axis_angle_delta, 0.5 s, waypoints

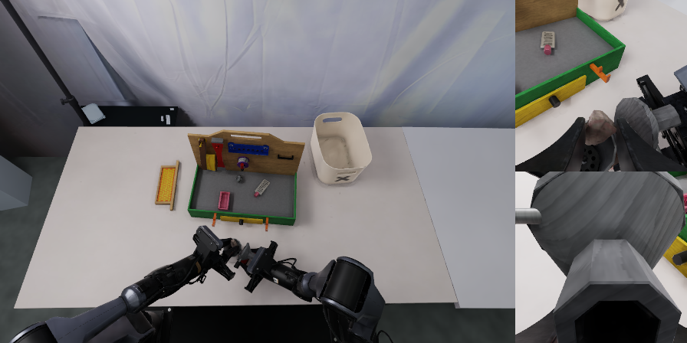R 185 18 62, 45 75 -48, 85 -52 -1, 40. L 202 56 150, 50 -67 -55, -73 -67 15, 26. Camera -7 -1 988, 48 -3 -88, -2 -100 2

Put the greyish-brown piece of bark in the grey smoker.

right rotation: -0.54 0.54 -0.65 0.3; gripper: 0.0
left position: 0.4 0.0 -2.7; rotation: -0.42 -0.47 0.77 0.6; gripper: 2.3
